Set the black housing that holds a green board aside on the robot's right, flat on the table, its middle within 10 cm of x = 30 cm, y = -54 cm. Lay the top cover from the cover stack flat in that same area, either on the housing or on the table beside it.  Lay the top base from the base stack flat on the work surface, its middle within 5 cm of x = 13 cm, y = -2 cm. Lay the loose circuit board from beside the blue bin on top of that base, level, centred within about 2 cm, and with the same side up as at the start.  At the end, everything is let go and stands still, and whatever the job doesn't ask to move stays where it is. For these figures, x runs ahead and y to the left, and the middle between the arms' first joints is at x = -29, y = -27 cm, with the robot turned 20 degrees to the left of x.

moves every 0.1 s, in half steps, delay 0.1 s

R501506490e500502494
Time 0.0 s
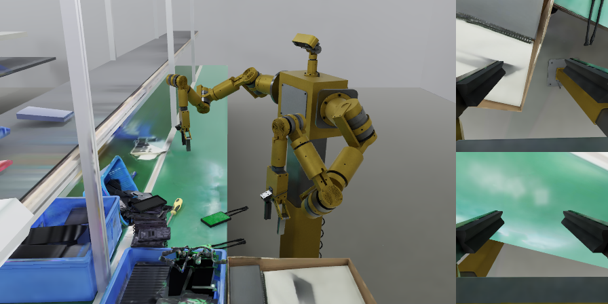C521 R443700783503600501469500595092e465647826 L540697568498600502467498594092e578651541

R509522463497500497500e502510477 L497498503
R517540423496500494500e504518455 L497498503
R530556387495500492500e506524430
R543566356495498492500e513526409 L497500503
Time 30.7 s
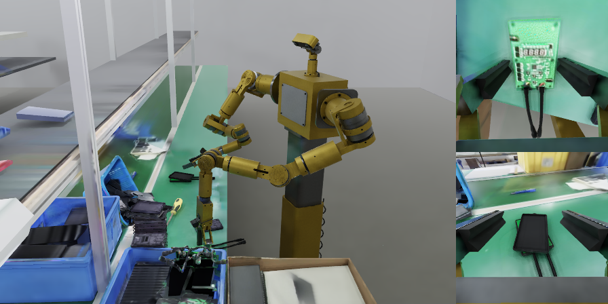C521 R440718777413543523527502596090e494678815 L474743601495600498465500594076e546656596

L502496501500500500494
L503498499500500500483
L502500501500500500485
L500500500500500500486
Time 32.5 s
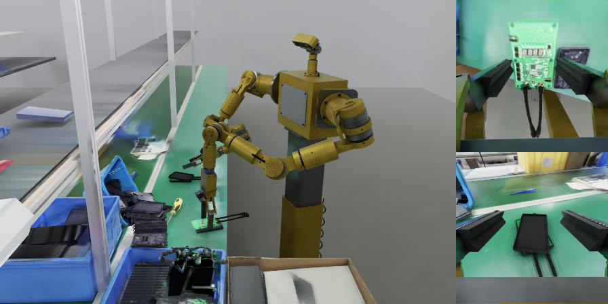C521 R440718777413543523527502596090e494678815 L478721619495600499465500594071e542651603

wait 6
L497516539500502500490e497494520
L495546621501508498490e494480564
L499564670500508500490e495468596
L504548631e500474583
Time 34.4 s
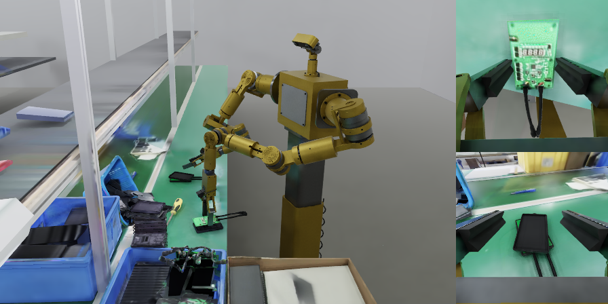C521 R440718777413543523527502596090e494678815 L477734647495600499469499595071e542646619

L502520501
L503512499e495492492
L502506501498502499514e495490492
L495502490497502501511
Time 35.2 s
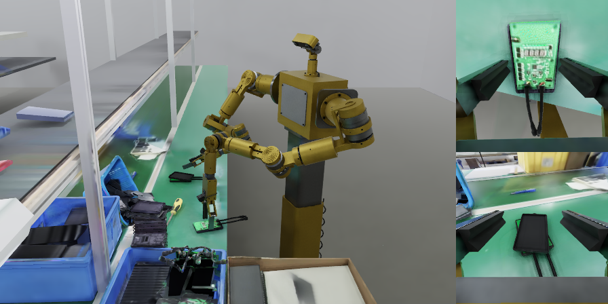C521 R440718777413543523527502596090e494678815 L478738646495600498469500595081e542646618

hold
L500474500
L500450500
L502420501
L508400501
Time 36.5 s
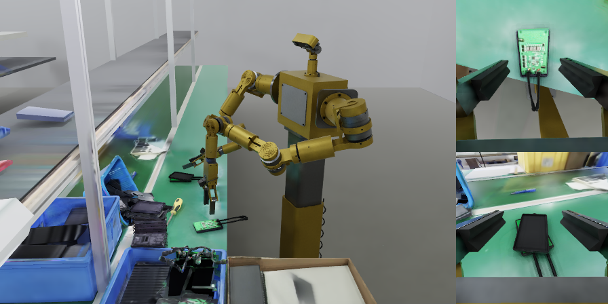C521 R440718777413543523527502596090e494678815 L479721647495600499470500595081e539641614

hold
hold
hold
hold
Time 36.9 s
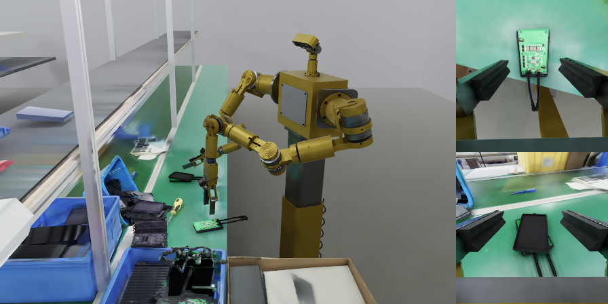C521 R440718777413543523527502596090e494678815 L479721647495600498470500595081e539641614

hold
hold
hold
hold
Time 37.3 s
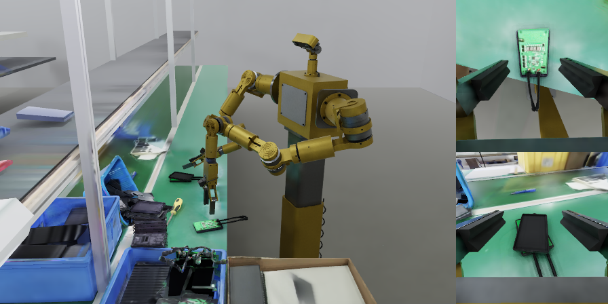C521 R440718777413543523527502596090e494678815 L479721647495600498469500595081e539641614

hold
hold
hold
hold
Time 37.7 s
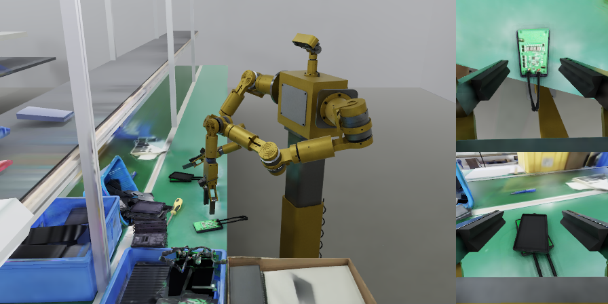C521 R440718777413543523527502596090e494678815 L479721647495600498469500595081e539641614

done
